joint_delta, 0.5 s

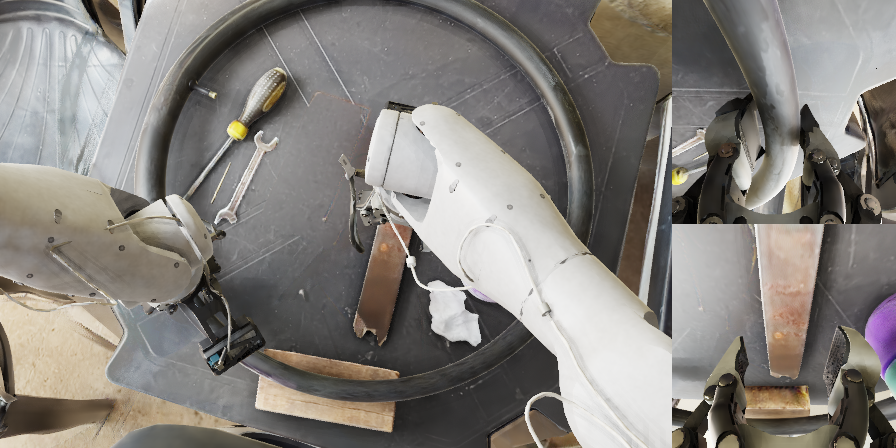R joints 14 -85 -34 -65 47 42 56, 453 -32 54, -6 1 -100, 11 -99 -1, 70. L joints -35 -58 57 -119 42 -35 -28, 286 193 50, -6 2 -100, -79 61 6, 28. Camera 221 -25 1073, 20 6 -98, 31 -95 0

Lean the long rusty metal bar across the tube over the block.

R492488499530503506504499 L502500501500499498501472
